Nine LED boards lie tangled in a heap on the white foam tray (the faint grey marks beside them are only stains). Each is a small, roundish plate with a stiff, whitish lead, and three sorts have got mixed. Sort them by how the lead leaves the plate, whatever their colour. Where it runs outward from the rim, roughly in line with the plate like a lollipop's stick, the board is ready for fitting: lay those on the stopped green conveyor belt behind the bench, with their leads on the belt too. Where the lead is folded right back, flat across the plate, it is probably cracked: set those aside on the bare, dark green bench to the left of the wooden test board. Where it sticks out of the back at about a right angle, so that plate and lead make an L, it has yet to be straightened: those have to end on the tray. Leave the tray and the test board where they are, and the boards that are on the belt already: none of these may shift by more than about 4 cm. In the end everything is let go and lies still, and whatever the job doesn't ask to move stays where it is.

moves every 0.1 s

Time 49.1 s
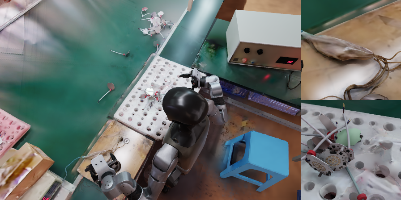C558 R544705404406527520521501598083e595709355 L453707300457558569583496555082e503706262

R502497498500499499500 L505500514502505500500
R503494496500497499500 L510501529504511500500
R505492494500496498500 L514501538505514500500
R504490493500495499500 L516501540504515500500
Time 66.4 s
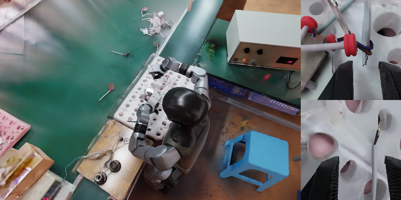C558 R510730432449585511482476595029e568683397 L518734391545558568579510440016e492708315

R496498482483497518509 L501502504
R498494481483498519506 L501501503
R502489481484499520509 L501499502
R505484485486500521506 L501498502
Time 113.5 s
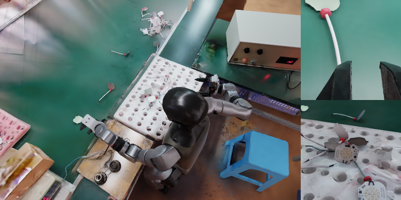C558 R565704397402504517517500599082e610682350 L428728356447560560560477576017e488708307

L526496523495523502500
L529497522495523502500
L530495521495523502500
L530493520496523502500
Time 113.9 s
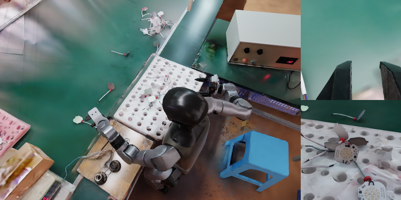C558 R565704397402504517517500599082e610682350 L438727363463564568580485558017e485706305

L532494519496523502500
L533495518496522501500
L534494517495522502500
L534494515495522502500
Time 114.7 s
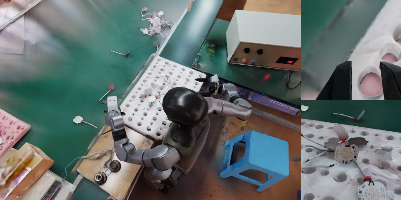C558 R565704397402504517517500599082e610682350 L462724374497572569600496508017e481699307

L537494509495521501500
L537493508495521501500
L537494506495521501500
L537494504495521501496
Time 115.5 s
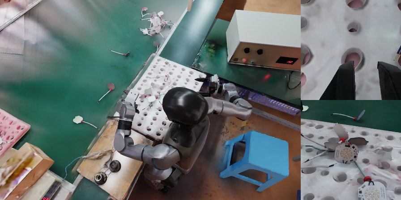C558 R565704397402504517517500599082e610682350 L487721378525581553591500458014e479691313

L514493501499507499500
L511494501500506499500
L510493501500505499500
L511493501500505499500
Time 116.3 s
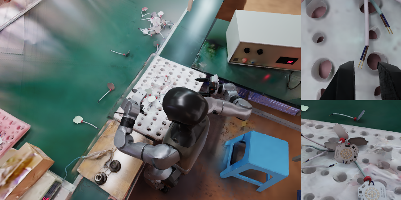C558 R565704397402504517517500599082e610682350 L495720376531584545583499444014e479688315

L506493502501503498500
L505492503
L503493503
L500493504
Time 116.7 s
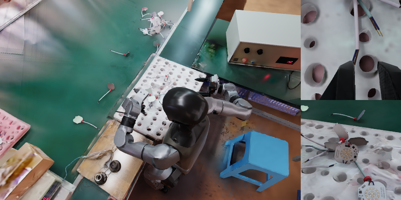C558 R565704397402504517517500599082e610682350 L498720376532584543581499441014e479688315

L498493504
L498494504
L498494504
L497494504
L498494503
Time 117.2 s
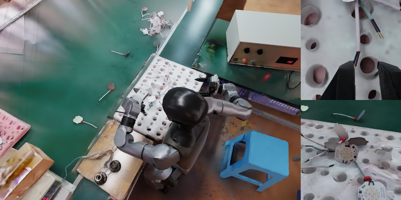C558 R565704397402504517517500599082e610682350 L497719376533584544581499442014e479688316

L499496502
L499498501
hold
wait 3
L502514502
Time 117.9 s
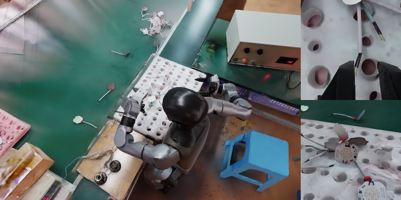C558 R565704397402504517517500599082e610682350 L497719377533583545582498443014e479688316

L503529505
L503529504
L502527508
L505528511
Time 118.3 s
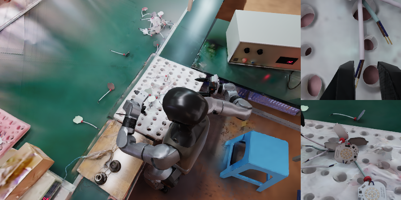C558 R565704397402504517517500599082e610682350 L498727378534583545582497443014e481693316

L506526510
L503519507
L502512504
L503510503
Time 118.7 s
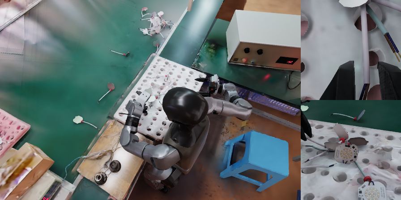C558 R565704397402504517517500599082e610682350 L501733382534582545582498443014e484696318

L502508501
L501506501
L501504500
L501503499
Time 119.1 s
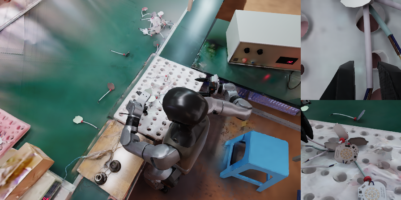C558 R565704397402504517517500599082e610682350 L501735382534583545582498443014e485696318

L502503499499501501495
L502503499499501501495
L501502499500501501494
L501501499500501501495
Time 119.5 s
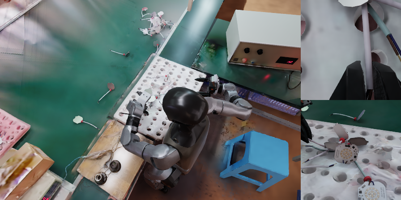C558 R565704397402504517517500599082e610682350 L501735382534583545582498442005e485696319

L500501500500501500495
L500500500
hold
hold
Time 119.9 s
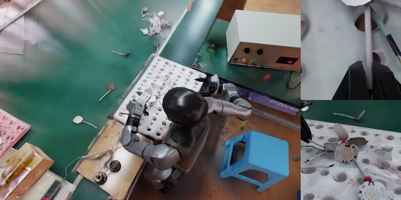C558 R565704397402504517517500599082e610682350 L501735382534583545581498442003e484696318

L498495495500500500505
L495490490
L494480486
L496472484
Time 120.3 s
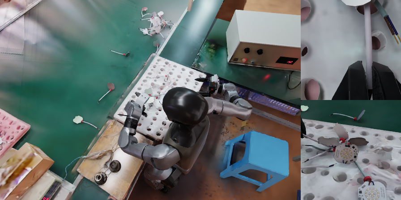C558 R565704397402504517517500599082e610682350 L498732378532584544582499442004e482695316

L497461486
L499455488
L501468493
L502486496
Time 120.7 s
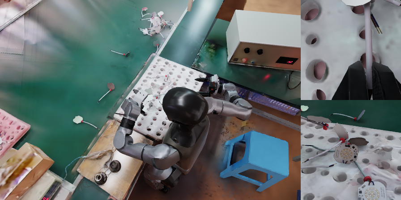C558 R565704397402504517517500599082e610682350 L497720375532583544581499442004e479689314

L502497499
L501497500
L501498500
L500498500
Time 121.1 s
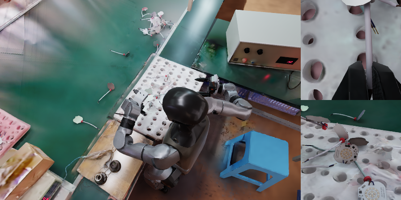C558 R565704397402504517517500599082e610682350 L497719375533583544581499442004e479689314

hold
hold
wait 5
R490504509498497498495 L491490501501495499500
R479507519495493497495 L481480503502490498500
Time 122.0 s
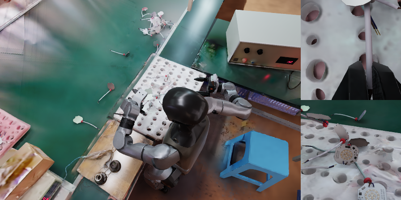C558 R563704399401505514514501599079e610682352 L495717375533582546583499444004e478688313

R472511525493491496500 L475474503502486496500
R481510518494495496500 L482482501501490496500
R479510515494495495495 L481487497501490496500
R473510514494492494495 L477488494501488497500
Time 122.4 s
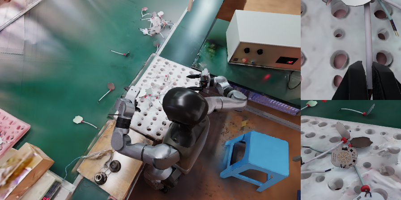C558 R556706405401509507507507600076e608683361 L489711375530580552589497454004e477685312

R465511516494490492494 L473485492502486497500
R477510511495494494500 L482490494501490498500
R476510507496494492491 L479492490501489498500
R470510506496491491493 L473494486501486498500
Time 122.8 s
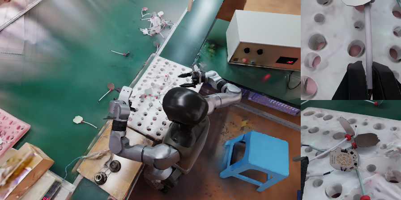C558 R544709409402518494496513599066e604683372 L479706372523578558595495469004e475684308

R464510505496489489500 L470494483501485497500
R468511503497491488493 L471496480501486498500
R472512500498492487495 L470497477501486498500
R472511498499491487500 L469499474501485499500
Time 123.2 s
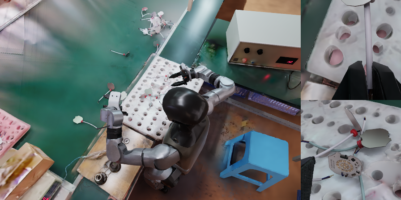C558 R532713410407531482487517598059e597682381 L468704364513577563599493488004e474684301

R474509497499491487492 L471500473500486499500e498497473
R477510496500492487495 L473501471500486499500e499497472
R480510496501493486495 L475502470500487499500
R486507497501494490500 L484503480500492499500
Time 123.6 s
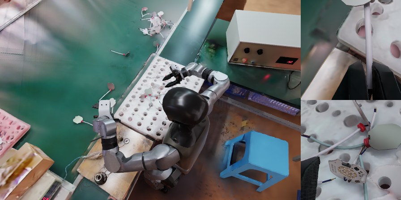C558 R524716408414544473480520596052e591680387 L458705353503577564600492505004e474683292

R489507498502495490495 L484502479500492500500
R489507498504495489494 L482504474500490500500
R488507499505494487495 L477506467499488500500
R491505499504495490500 L485503478500492500500
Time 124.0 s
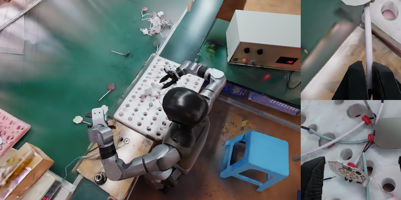C558 R520718407422554469476520595045e587678390 L451706344495577563598493517004e475683284

R495505500504496490493 L485502477500492501500
R496506501505496488495 L484505471499491500500
R494504501507495487500 L480506464499489501500e509494472
R496503502506497490500 L487503476500493501500e507494480
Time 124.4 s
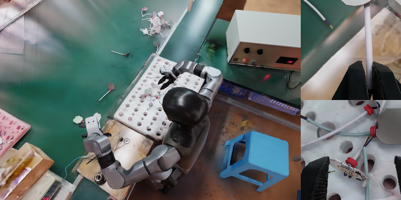C558 R519721406431565467474520594040e583677392 L445707334487578561596494529004e477683277

R500504503507498489495 L489504476500493500500
R500503504508498489495 L489506471499492500500
R499502505509497488495 L484507461498489501500
R500502505507498491500 L488503474500492501500
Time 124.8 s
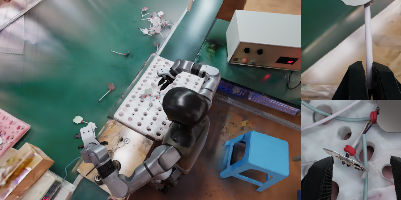C558 R519723406442575470474518595034e581676394 L441710323480579559592494538004e481682270

R502501506508499491493 L489502474500492502500
R504500506509499490494 L489504468499491502500
R504499507510498488500 L487506460498489502500
R503498507508499491500 L489501473499493502500
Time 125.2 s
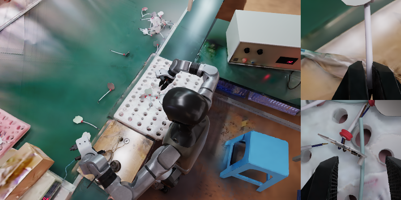C558 R521725406452584475474514596028e579675395 L438712312474579555588496548004e485681265

R506498506509500491495 L490500473499493503500
R508497505510500491495 L491503466498491503500
R508494506512500490495 L491506458497489502500
R505494506509500493500 L491499472499492503500
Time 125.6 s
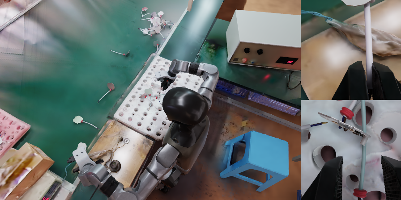C558 R524725406462590480475511596023e578673395 L437715302469580551583497556004e489681261

R508494505510501492493 L491498471499493504500
R511493504511502491494 L492502464497491504500
R513491503513502490500 L493505456496490503500
R508492503510502494500 L493500469497492504500
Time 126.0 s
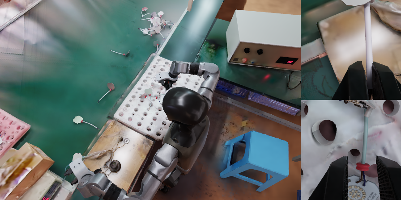C558 R529725406475596491478503597016e579671395 L434716290461580546576500564004e494682257

R502493504506501498500 L494500469497492504500
R497493504503500501500 L496504464496491503500
R496493505503500502500 L498507455495490503500
R496493506503500502500 L497503467496493503500
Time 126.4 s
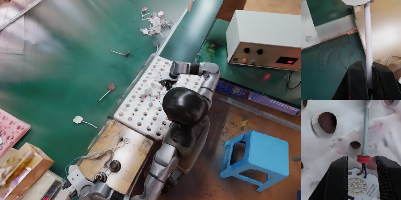C558 R530725406476597493478502598016e579670394 L434717278454580540569504572004e498684254

R496493506503500502500 L498502467495493503500
R496494504503500502500 L500504463494491503500
R498497502 L502508454493489503500
R499498501 L501505467495492502500
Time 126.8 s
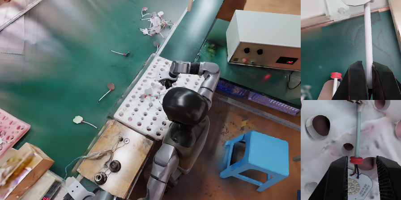C558 R529723407475597495478499598016e579670394 L434719268449579533563508577004e501685252

L502504466494493503500
L505507462493491502500
L507509454492489503500
L503504466494492502500
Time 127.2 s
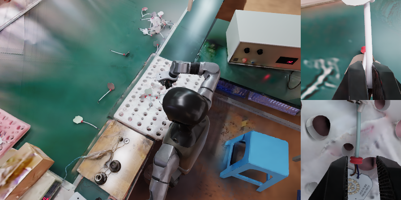C558 R529723407474597495478499598016e579670394 L435722256443579523553514584004e506687251

L506505466493492502500
L509508462492491502500
L512510456491489503500
L508507467493492502500
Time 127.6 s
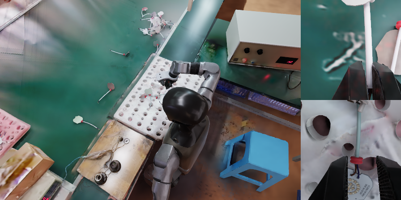C558 R529723407474597495478499598016e579670394 L438724246438577514544519588004e509689250

L510510469492492502500
L513516467491491502500
L516521463490490503500
L509522471491493502500
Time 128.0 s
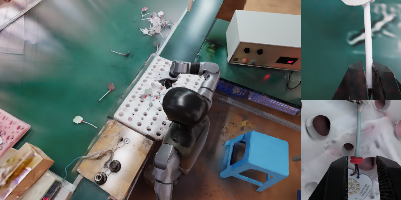C558 R529723407474597495478499598016e579670394 L441730236433575501532526591004e514694250

L504524478493496500500
L502524484494498498500
L504519487495499498500
L505516489496500497500
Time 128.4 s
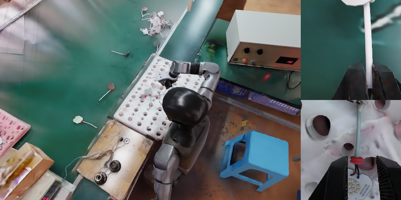C558 R529723407474597495478499598016e579670394 L441737232432574498528529591004e513697252

L503514490496501497500
L503513491496501497500
L503511492496501498500
L504509493496501498500
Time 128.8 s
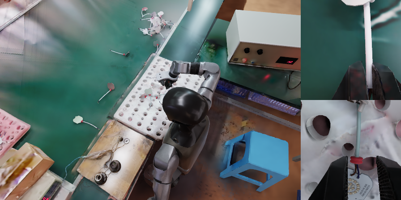C558 R529723407474597495478499598016e579670394 L440741231432574498528529591004e511698253

L504508493496500497500
L504509492496500497500
L504508492496500497500
L504507492496501498500
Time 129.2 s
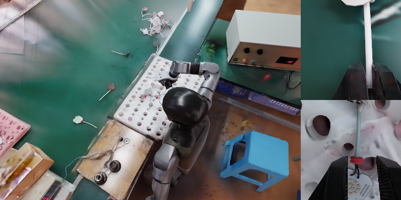C558 R529723407474597495478499598016e579670394 L439744231432574497528529592004e510699254

L504504493496501498514
L504502494496501498512
L505501494496501497507
L505501495496501497500
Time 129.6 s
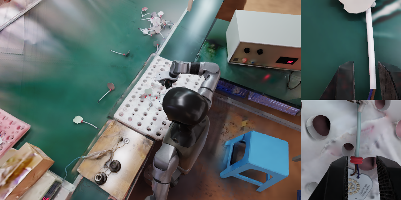C558 R529723407474597495478499598016e579670394 L439744230432574497528529591015e509699254

L504501495497501497500
L504500495497501498500
L504501496498500498500
L503501497
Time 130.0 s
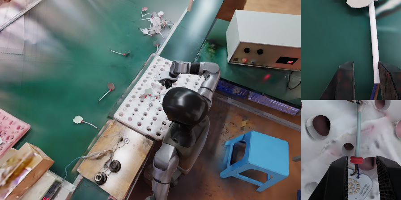C558 R529723407474597495478499598016e579670394 L440744229433575496529531591015e510699254

hold
hold
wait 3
R505508501501502495500 L505486503
R510517502502503489500 L509472507
